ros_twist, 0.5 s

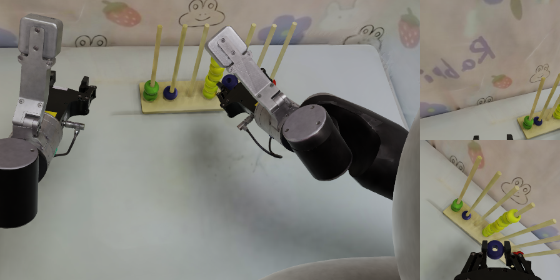R 477 10 179, 77 22 -59, 53 -74 41, 26. L 458 270 195, 86 -17 -48, -19 -98 1, 42. Camera 0 204 860, 47 -19 -86, -9 -98 16

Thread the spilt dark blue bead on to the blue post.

right_twist: {linear: {x: 0.026, y: 0.081, z: 0.054}, angular: {x: -0.18, y: -0.06, z: 0.06}}
right_gripper: {position: 0.020}
left_twist: {linear: {x: -0.015, y: 0.078, z: -0.012}, angular: {x: 0.01, y: 0.02, z: -0.06}}
left_gripper: {position: 0.043}
